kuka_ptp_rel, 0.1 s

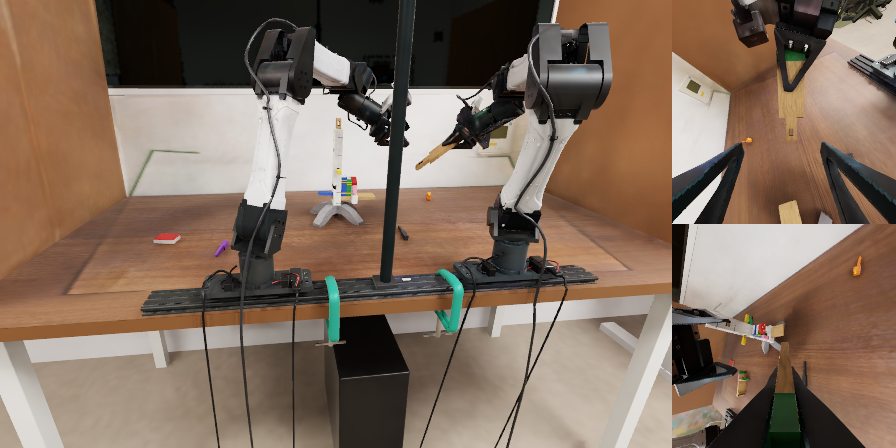R joints -18 64 53 -39 -42 12, 306 -229 242, 66 50 -56, 3 -76 -65, 10. L joints -34 110 100 -38 46 68, 341 -123 264, -2 -86 -51, -87 26 -41, 80. Camera -597 174 378, 93 -11 -36, -12 -99 0

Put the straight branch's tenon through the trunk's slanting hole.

R: PTP_REL {A1 -3.57, A2 1.00, A3 1.93, A4 -3.73, A5 -0.65, A6 -4.64}
R: GRIP(0.0)
L: PTP_REL {A1 0.97, A2 -0.71, A3 0.15, A4 -1.45, A5 0.64, A6 0.91}
L: GRIP(66.8)
